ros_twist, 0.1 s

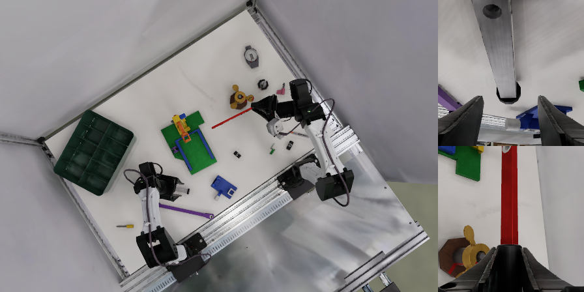R 323 -259 247, 46 81 -36, 70 -8 71, 20. L 237 172 39, -19 -20 -96, 69 -72 1, 45. Camera 205 -15 1425, 6 -4 -100, -56 -83 0

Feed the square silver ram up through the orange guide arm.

right_twist: {linear: {x: 0.000, y: 0.000, z: 0.000}, angular: {x: 0.00, y: 0.00, z: 0.00}}
right_gripper: {position: 0.000}
left_twist: {linear: {x: -0.009, y: -0.002, z: -0.030}, angular: {x: 0.00, y: 0.00, z: 0.00}}
left_gripper: {position: 0.046}
